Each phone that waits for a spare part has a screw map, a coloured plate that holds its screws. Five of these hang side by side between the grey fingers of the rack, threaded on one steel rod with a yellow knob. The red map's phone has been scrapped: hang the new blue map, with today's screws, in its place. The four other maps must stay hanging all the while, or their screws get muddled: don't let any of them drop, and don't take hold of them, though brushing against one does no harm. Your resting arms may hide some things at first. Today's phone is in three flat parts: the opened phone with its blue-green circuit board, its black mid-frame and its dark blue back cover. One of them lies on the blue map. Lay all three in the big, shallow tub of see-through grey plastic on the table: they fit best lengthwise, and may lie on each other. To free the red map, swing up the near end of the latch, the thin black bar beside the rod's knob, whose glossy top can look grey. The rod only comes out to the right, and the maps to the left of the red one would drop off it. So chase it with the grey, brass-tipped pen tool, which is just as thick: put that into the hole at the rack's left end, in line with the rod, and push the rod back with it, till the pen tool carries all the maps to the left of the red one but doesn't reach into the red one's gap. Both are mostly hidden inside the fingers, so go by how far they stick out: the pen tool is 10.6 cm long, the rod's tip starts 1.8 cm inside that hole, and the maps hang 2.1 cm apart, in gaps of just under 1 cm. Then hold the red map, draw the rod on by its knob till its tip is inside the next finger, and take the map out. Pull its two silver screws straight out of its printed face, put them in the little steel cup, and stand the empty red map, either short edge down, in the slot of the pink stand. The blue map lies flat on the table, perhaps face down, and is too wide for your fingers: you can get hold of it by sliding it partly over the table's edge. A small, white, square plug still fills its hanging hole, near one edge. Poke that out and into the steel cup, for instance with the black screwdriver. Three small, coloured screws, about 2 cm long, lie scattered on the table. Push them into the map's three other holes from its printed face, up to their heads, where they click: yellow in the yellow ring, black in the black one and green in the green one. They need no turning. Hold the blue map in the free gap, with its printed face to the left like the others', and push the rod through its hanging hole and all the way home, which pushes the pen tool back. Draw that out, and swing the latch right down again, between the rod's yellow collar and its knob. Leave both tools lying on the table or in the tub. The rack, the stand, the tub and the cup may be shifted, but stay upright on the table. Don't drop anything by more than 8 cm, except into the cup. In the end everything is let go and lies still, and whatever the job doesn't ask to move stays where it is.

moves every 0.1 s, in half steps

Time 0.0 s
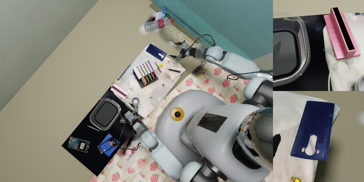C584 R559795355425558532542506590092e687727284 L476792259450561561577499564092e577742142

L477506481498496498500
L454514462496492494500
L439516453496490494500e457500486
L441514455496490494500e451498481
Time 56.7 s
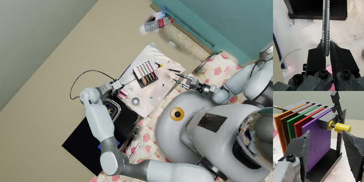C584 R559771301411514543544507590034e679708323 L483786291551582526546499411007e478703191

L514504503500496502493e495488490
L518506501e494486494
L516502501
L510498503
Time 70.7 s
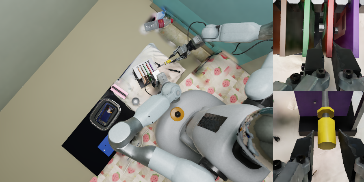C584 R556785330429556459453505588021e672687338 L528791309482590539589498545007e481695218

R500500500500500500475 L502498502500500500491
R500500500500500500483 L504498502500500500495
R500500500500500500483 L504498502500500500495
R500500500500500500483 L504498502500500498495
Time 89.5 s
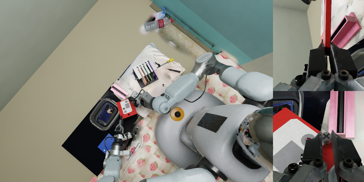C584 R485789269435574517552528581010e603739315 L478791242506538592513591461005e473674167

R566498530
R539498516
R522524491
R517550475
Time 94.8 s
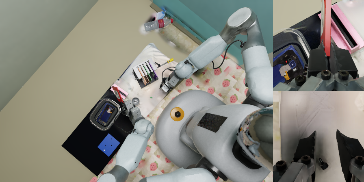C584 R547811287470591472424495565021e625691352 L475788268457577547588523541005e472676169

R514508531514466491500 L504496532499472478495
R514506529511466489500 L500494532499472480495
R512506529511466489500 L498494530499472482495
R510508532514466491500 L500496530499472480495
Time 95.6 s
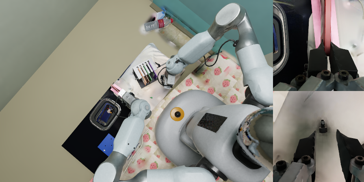C584 R553814297496598479402501521021e607681353 L475788278468590529569502573005e471680180

R501510512504492498500 L495500512500490496495e502516508
R502516506502494500500 L500506508500492494495e502518504
R504518506502494498500 L501504510500492494495
R504516504502494498500 L501502510500494496495
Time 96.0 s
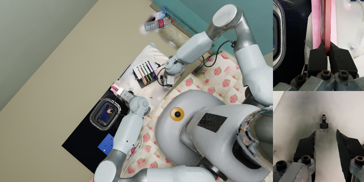C584 R554817298498598480401501516021e604682352 L475789280469592526564500576005e472682181

R502516504502494498500 L501504510500494496495
R504516504 L498504508500492494495
R502514504502496498500 L498502508500492496495
R502508502 L498500506
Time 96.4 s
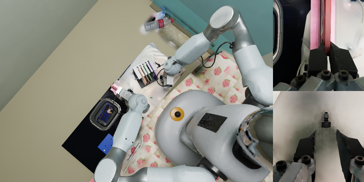C584 R554819299500598481401502513021e602683351 L475790281471593524561498579005e472683183

hold
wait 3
R500504498 L500504502
R500508496 L500512502
R498510496 L500516500
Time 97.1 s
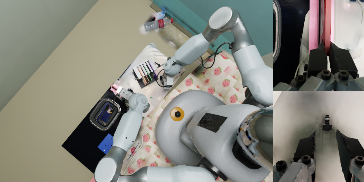C584 R554820298500598481401503512021e601683351 L475791281471593524560498580005e472684184

R498508498 L500516500
R498504500 L500510498
R498504500 L500510500
R498504500500502502500 L500514500
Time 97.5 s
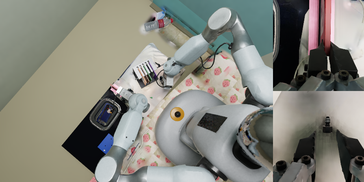C584 R554822298500598481401503512021e601684351 L475793281471593524560498580005e472685184

R498504498 L500518498
R498504498 L500518498
R498502498 L500516498
R496502498 L502516498
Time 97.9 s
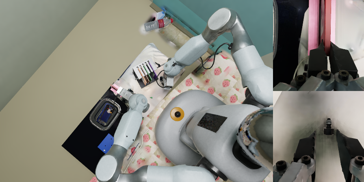C584 R555822298500598481401502513021e601685351 L475796281471593524560498580005e472687185

R496504500 L500516500
R496504498 L500518500
R496504498 L500518498
R496502498 L500514498
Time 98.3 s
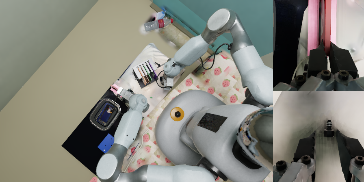C584 R555823297500598481401502513021e601686350 L475799281471593524560498580005e473688186

R496502500 L500506498
R496502502 Le502508494
R496504500
R496504500
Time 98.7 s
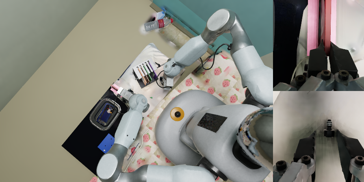C584 R555824297500598481401502513021e601686350 L475800281471593524560498580005e473689185

R496504500
R496502500
R496502500
R496504500
R500500500
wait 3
R500498500 L500500500500500500517
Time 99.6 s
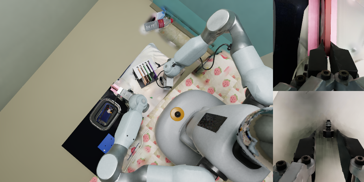C584 R554824298499598481401502513021e600686350 L475799281471593524561498580005e473689185

R500496500 L500500500500500500517
L500500500500500500515
L500502500500500500506
hold
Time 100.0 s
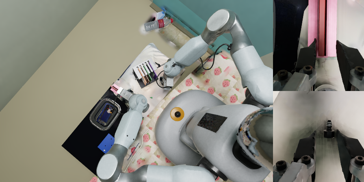C584 R554824297499598481401502513021e601686350 L475799281471593524561498580020e473689185

hold
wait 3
L506480494
R498500500 L513460489
R498500500500500498494 L518450493
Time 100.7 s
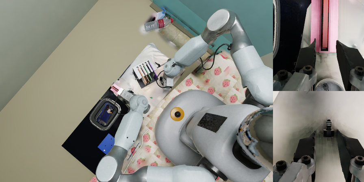C584 R555824297500598481401502513020e601686350 L476795279471593524560499580020e473687183

R498500500500502498494 L518454495
R494500502500502500489 L504470470498514500500
R494500502500500502492 L489482449496526500500
R494500502500500502486 L476502433492530500540e507478411
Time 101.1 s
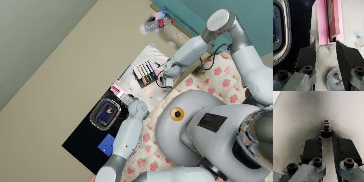C584 R554824297500598481401503514010e600686350 L476791272474593525570500571025e472682174

R496500502500500500489 L476512435492534500540e513484415
R496500500500500500491 L486512457496520498540
R496500500500500500491 L483512453494520498540
R496500500500500502491 L477512449494530500528
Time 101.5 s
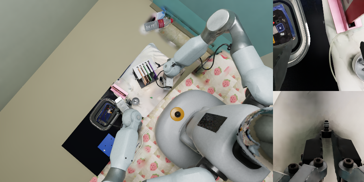C584 R555824297501598481401503514010e600686350 L473793262479594526583502556076e475679162

R496500502 L475512453494518500517
L477512455494520500506
L473512449496530500500
L473512451494518500500
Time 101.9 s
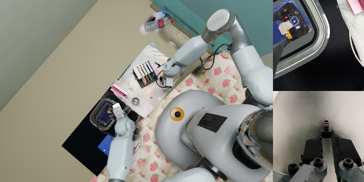C584 R554824298500598481401503514010e600686350 L469796252484595526591504541087e477676152

L473512451494518500500
L473512449494530500500
L473514449494518500500e507472484
L474512455494518500500e503472490
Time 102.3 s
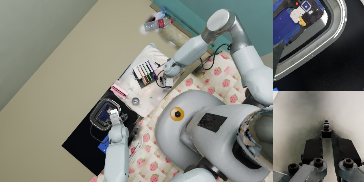C584 R554824298500598481401502514010e600686350 L465799243489596525597505524087e479672147

L471512450494530500500
L473512453494520502500
L471512452494518502500
L473514447494528500500
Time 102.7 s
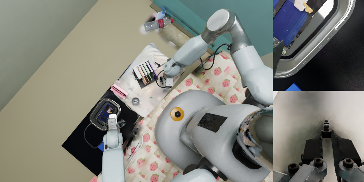C584 R554824298500598481401502514010e600686350 L462802234493597523600506505087e481669145

L471512454496518500500e502478498
L474512455496520500500e500478502
L471514448494530500500
L471512454494518500500
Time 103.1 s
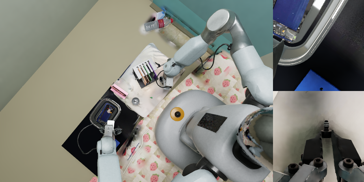C584 R554824298500598481401502514010e600686350 L458805224497598520599506488087e481666144

L471510454494518502500
L471512448494530500500
L474512455494520500500
L469512454494518502500
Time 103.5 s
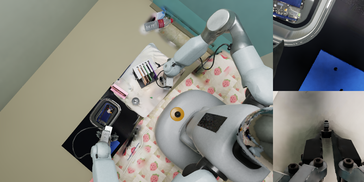C584 R554824298500598481401502514010e600686350 L453808214500599516596505471087e481665144

L471512450496530500500
L474510455496520500500
L470510456494520502500
L471514450494530500500
